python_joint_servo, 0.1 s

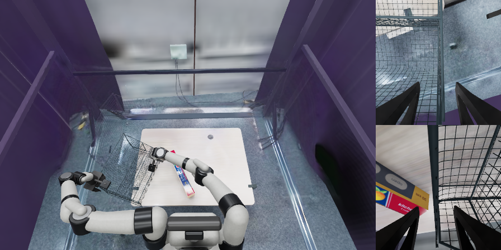R joints -55 -26 -70 -43 -52 -6 -74, 479 220 102, 26 -9 -96, 31 95 0, 46. L joints -69 87 -82 -64 -2 -55 -59, 250 528 197, -5 -17 -98, -95 32 0, 48. Camera -94 8 1323, 57 2 -82, 1 -100 -2
right.servo_j([-0.967, -0.451, -1.223, -0.745, -0.914, -0.108, -1.292])
right.gripper.move(0.046)
left.servo_j([-1.202, 1.513, -1.430, -1.120, -0.037, -0.959, -1.024])
left.gripper.move(0.048)

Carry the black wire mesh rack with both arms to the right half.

right.gripper.move(0.003)
left.gripper.move(0.005)
